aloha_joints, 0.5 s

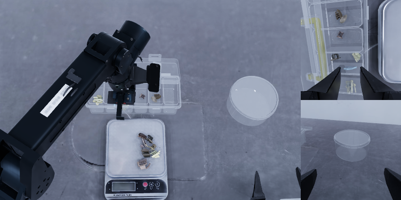R joints 0 1 1 -13 -5 -3, 238 -291 112, 97 8 -22, 9 -99 4, 88. L joints -32 133 132 -74 0 62, 439 48 101, 19 -11 -97, -98 3 -20, 23. Camera 8 14 892, 46 -3 -89, 2 -100 4
[-0.557, 2.319, 2.312, -1.300, -0.006, 1.082, 0.27, -0.007, 0.012, 0.012, -0.220, -0.084, -0.054, 1.00]

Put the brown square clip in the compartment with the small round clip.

[-0.638, 2.210, 2.137, -1.310, 0.011, 1.409, 0.26, -0.007, 0.012, 0.012, -0.220, -0.084, -0.054, 1.00]
